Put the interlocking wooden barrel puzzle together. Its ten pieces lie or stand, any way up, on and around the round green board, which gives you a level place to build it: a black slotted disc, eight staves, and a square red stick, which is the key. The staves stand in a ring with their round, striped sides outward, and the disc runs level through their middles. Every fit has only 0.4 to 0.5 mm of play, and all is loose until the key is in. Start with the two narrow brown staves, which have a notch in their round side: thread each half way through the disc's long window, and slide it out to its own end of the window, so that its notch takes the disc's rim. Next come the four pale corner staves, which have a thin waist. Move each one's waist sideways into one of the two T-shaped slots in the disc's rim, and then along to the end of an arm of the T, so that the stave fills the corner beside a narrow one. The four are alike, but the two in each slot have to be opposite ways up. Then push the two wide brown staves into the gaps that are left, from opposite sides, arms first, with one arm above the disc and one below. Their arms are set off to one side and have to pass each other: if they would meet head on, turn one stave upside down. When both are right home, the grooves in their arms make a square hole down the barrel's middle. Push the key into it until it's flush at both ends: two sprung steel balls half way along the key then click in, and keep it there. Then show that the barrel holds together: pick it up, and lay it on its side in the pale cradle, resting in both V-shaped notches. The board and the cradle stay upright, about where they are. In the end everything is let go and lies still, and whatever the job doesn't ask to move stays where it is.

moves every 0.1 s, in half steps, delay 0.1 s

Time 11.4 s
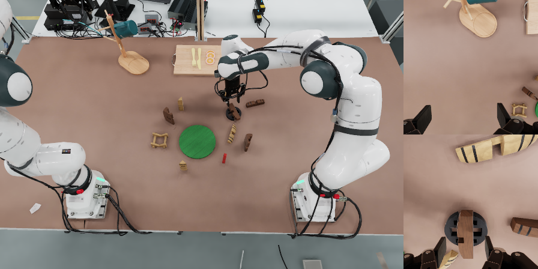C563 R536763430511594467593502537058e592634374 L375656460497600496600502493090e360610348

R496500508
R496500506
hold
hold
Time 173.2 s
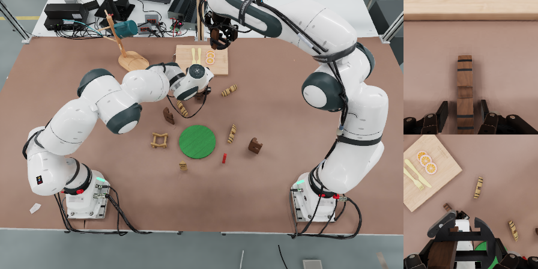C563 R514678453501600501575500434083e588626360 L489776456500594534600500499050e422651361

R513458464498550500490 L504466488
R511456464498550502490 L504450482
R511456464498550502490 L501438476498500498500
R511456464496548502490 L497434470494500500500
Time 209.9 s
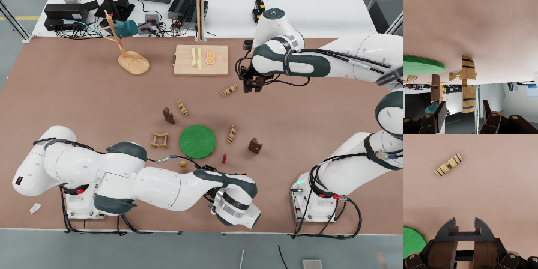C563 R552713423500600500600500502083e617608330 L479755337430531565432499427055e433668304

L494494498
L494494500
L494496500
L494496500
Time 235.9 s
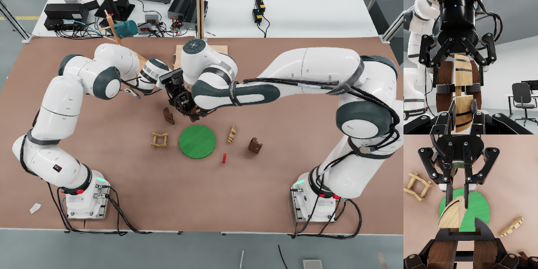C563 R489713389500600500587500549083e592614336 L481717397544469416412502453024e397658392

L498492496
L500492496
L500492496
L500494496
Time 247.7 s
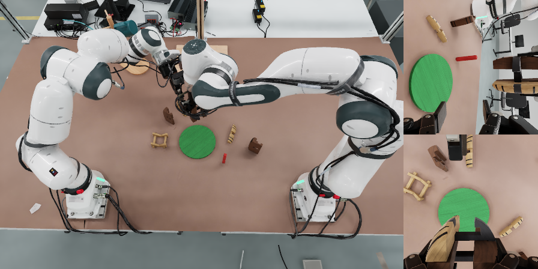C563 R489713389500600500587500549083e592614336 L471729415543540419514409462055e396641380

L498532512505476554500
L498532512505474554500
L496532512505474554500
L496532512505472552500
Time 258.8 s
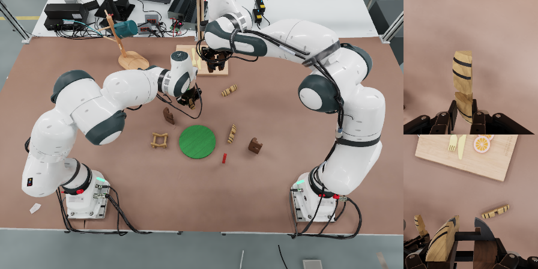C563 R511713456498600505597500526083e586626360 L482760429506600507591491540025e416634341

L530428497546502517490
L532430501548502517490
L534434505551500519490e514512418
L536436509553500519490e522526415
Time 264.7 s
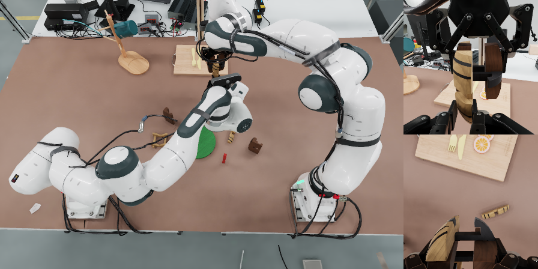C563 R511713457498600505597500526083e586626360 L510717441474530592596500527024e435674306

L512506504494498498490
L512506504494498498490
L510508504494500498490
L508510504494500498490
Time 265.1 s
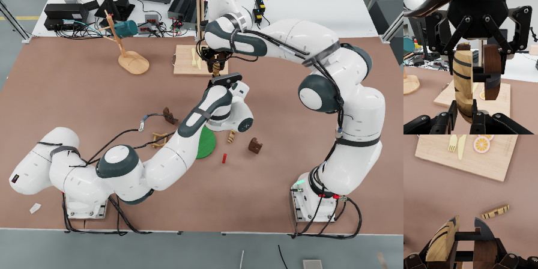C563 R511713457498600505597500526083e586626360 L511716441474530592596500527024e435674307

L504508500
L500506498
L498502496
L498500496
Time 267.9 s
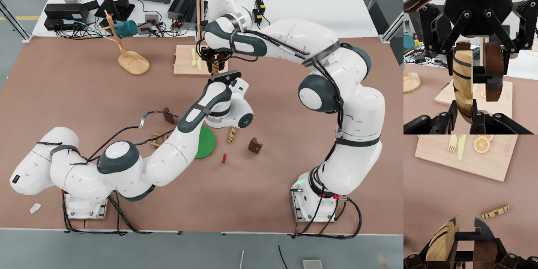C563 R511714457498600505597500526083e586627360 L510718444473533590596501529024e436673310

L510500502
L510500500
L508500498
L506500500
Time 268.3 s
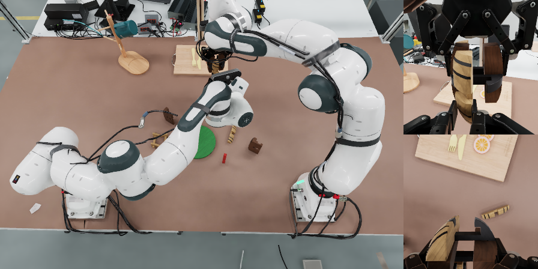C563 R511713457498600505597500526083e586627360 L510718444473533590596500528024e436673310

hold
hold
hold
hold
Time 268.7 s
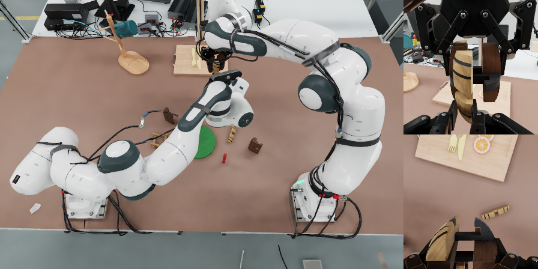C563 R511713457498600505597500526083e586627360 L511718444474533591596500528024e436673311

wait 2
L498500504
L496500506
L494500512
L494500516
L494500518
L494500518502498500490
L494500518
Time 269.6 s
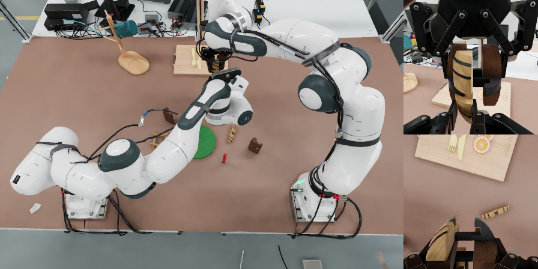C563 R511713457498600505597500526083e586627360 L510718447474534590596500528024e436673312

L494500518
L494500518
L496500516
L498500510
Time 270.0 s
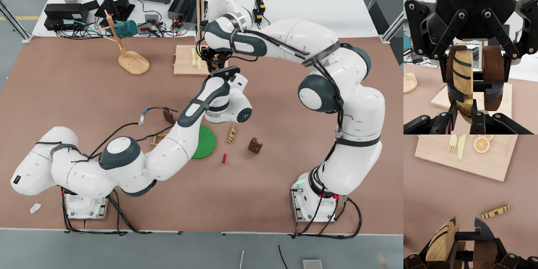C563 R511713457499600505597500526083e586627360 L509718449473534590596500528024e436673313

L500500506
L498500504
L496500504
L492500500
L486500498
L482500496
L476500495
L474500495
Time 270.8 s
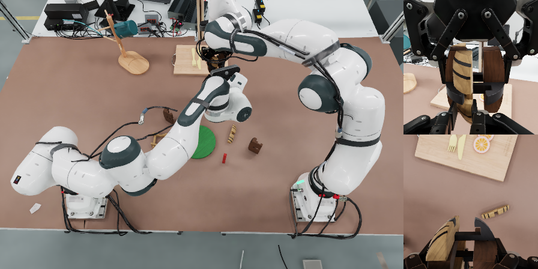C563 R511713457499600505597500526083e586627360 L510718450474534590596500528024e436673314

L470500493
L472498493
L472498493
L472498493
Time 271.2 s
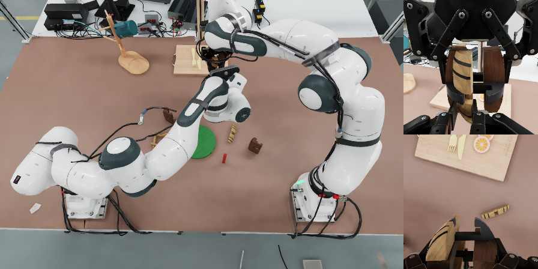C563 R511714457499600505597500526083e586627360 L509718450475534591596500527024e436673313

L472498495
L474498495
L476498495
L484498494
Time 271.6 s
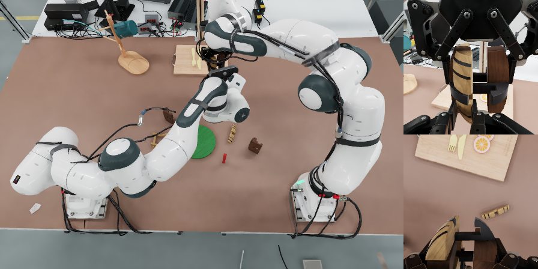C563 R511714457498600505597500526083e585627360 L507718449474533591596500528024e436673312

L492498496
L496498498
R504500502
R506500502
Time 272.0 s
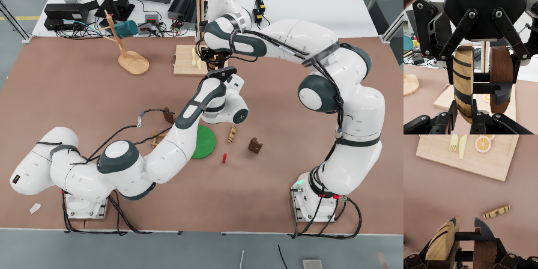C563 R510714456498600505597500526083e585627360 L506718449474533591596500528024e436673310

R506500502
R506500502
R506500502
R506500502
R506500502 L500500500
R506500502
R506500502 L500500500500500500514
R506500502 L500500498500500500514
R506500502 L500500498500500500514
L502500498498500500507
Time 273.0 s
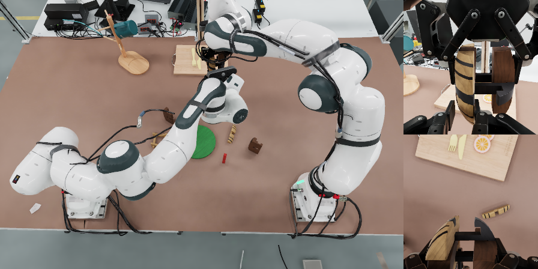C563 R512714457499600505597500525083e586626360 L506718449473532591596500528038e436673310

R496500496 L504500492
R496500496 L506498490
R496500496 L507496480
R494500496 L509492470
R494502496 L515488456
R494500498 L517484446
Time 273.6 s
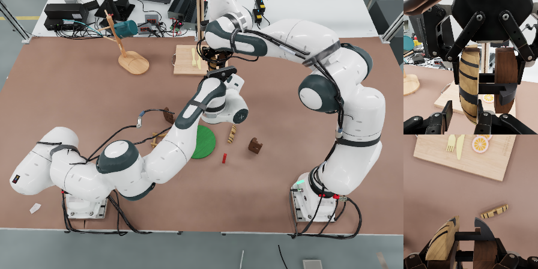C563 R512714457499600505597500525083e586626360 L506717448473533591596500528038e435672309

R494500500 L522478433
R494498500 L524474425
R494498500 L526480429496504506500
R494498500 L526486437494508510500
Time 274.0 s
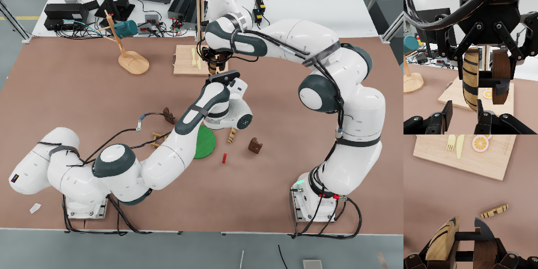C563 R512714456499600504597500525083e586626360 L509713437473533590596500529038e434670305

R494498500 L523502455487514522500
R494498500 L521516469477518533500
R496498500 L517526478471522541500
L518530482467524543500
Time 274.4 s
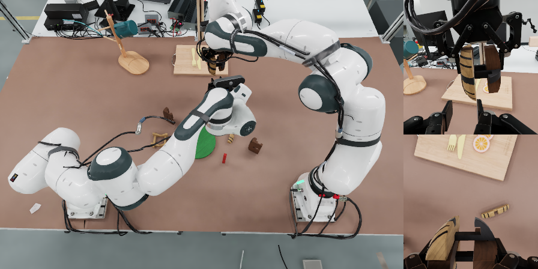C563 R511714456498600504597500526083e586626360 L511714431474535590596514523038e432667303

L520532481467526543500
L522532483465526543500
L522532483465528541500
L524532483467528541500
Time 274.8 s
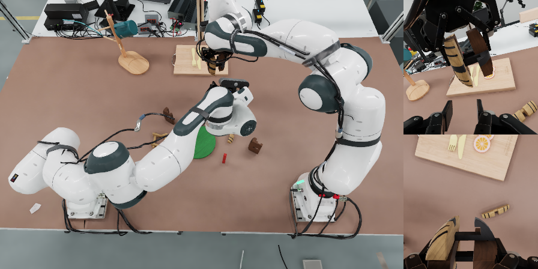C563 R511714456498600505597500526083e586626360 L512718429475543587593536509038e431663305

L526530483467530541500
L528528483467532541500
L530528483467532541517
L530526485469534539517
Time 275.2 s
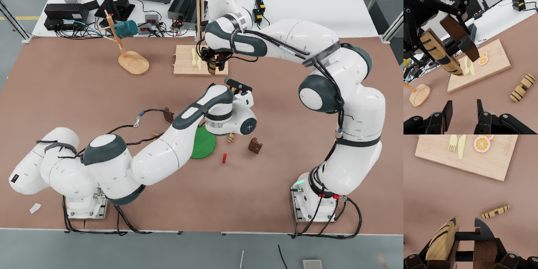C563 R511714456498600505597500526083e586626360 L513722426476549584585552493038e431659307

L532526485469534539516
L532526485469536537500
L532526487471536537500
L532524487471536535500
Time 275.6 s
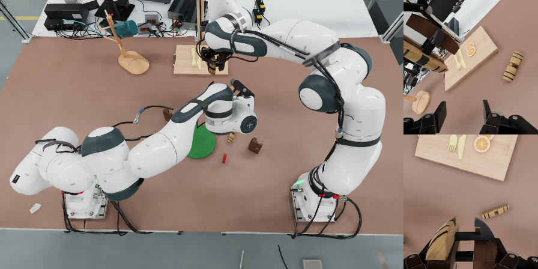C563 R511714456498600505597500526083e586626360 L514726423478556580571565473055e430655311

L532524487471538535500e497476546
L534524487471540535500e497478546
L532524487471540533500
L532524489471540533500
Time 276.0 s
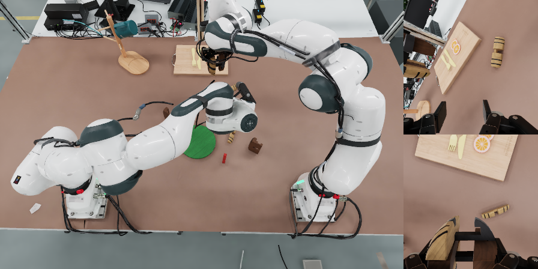C563 R511714456498600505597500526083e586626360 L516730420480563575549572452055e429652315

L532522491473542533500
L532524491473542531500
L532526491473544531500
L532526491475544529500
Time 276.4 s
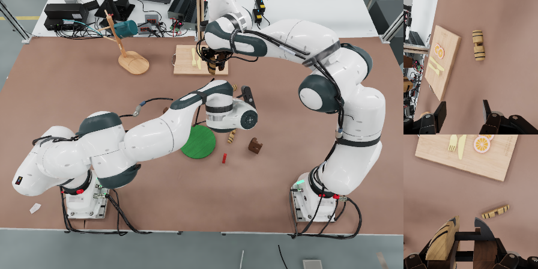C563 R511713456498600505597500526083e586626360 L518733418482569570529572437055e428649319

L534526491475546527500
L534526491475546527500
L532526491475546527500
L532526493475546525500
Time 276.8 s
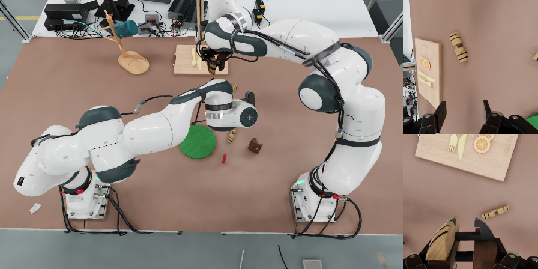C563 R511713456498600505597500526083e586626360 L520738414484575564501565424055e428648323

L532526495475548525500
L532526495477548523500
L532526495477548523500
L532526493477548521500
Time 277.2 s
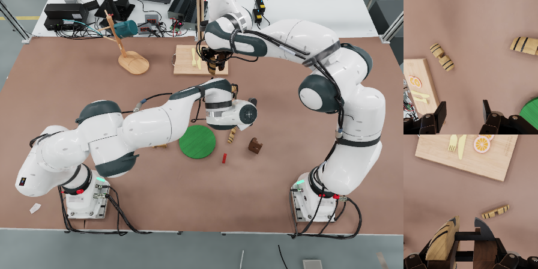C563 R511713456498600505597500526083e586626360 L522742412487580559476555420055e427647327

L532528493477548521500
L532528493477550521500
R502496498500496498490 L532528493476550519500
R506494496500492498490 L532528493476550517500e499504548
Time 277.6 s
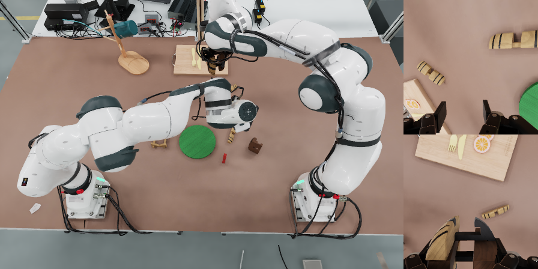C563 R511713456498600505597500526083e586626360 L524745409489584553451542424055e427646331

R514484486500482500490 L530530493476550517500e499506548
R519476477500472500490 L530528495476550517500
R527466469500464500490 L528528497478550515500
R537462459500460500490 L530526499480552515500
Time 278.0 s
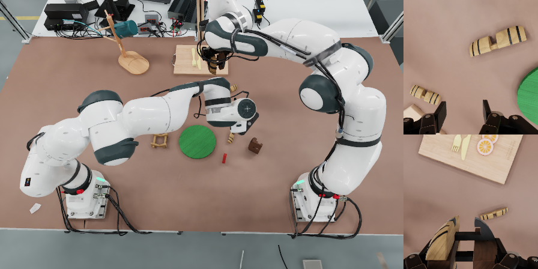C563 R512712457499600506594499534083e586625359 L525749406492588547433530432055e426646335

R541462453498456502490 L530528497480552513500
R545464449498456502490 L528530495478552513500
R547466449498456502490 L528530495478552511500
R545468447498456500490 L528530495478552511500
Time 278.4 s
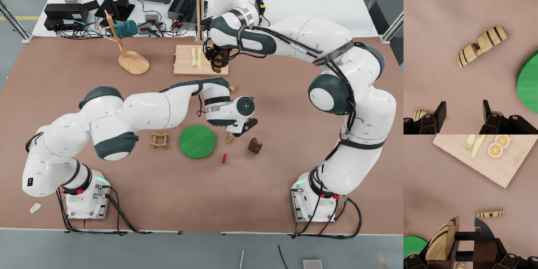C563 R515706453497600506585499553083e591621355 L527752404494591541415517450055e426646339

R545470447498456500490 L530530495478552509500
R543470449500456500490 L530532495478552509500
R543470451500456502490 L530534495478550507500
R543470451500456502490 L530536495478550505500
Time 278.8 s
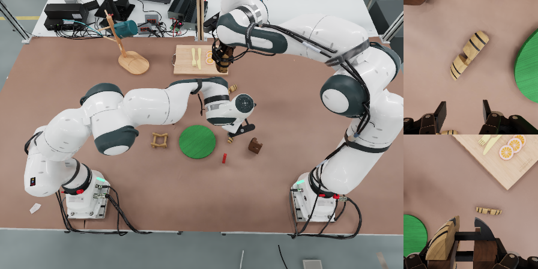C563 R520699448496600505569499573083e596617350 L529756401497594534403506476055e426647343

R543470449498456502490 L532538495478550505500
R543470449498458502490 L532540495478552503500
R539470451498458502490 L534542495478550503500
R535474453498462502490 L534542497478546501500
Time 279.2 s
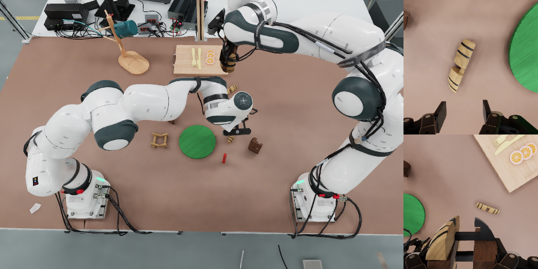C563 R525695444496600504554499584083e600614346 L530758399499596529400499498055e425647346

R529480457498470504490 L532540499482536498500
R525486461498474504490 L532536503482530496500
R521490465498478504490 L530532503484524496500e507534538
R519492467496480504490 L530530503484522494500
